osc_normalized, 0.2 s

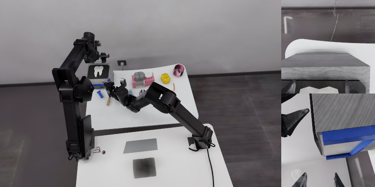R 379 196 132, 73 67 -9, -13 0 -99, 32. L 538 232 161, 33 -5 -94, -7 -100 3, 56. Camera -115 12 931, 46 -3 -89, -10 -100 -2

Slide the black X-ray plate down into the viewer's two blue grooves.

[0.000, 0.000, 0.000, 0.000, 0.000, 0.000, 0.27, 0.003, -0.002, 0.001, -0.001, 0.002, 0.000, -0.28]
